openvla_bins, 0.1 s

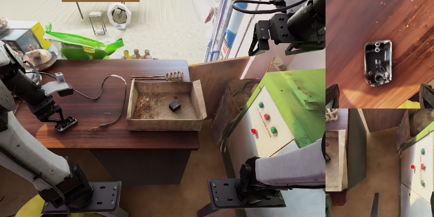R 281 -150 417, -4 20 98, 100 -3 4, 98. L -384 14 574, 9 54 84, 69 57 -44, 82. Camera 550, 1 -62 -78

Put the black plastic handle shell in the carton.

128 128 128 128 128 128 255 128 129 128 128 128 128 213
